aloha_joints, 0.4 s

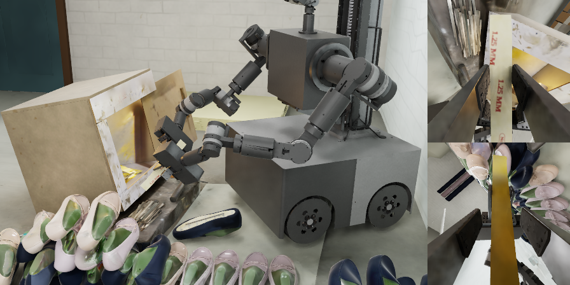R joints 136 -89 34 61 78 -25 -95, 540 7 250, 44 85 -30, -65 7 -75, 50. L joints -124 -95 123 -63 -57 47 -72, 578 41 219, 34 -80 -49, 66 -17 73, 28. Camera 960 1612 909, -33 -88 -34, -94 35 0
[-2.156, -1.661, 2.150, -1.099, -0.992, 0.828, -1.252, 0.32, 2.379, -1.557, 0.594, 1.071, 1.362, -0.433, -1.665, 0.58]

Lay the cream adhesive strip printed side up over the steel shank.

[-2.156, -1.661, 2.150, -1.099, -0.992, 0.828, -1.252, 0.25, 2.370, -1.512, 0.618, 1.104, 1.396, -0.463, -1.697, 0.58]
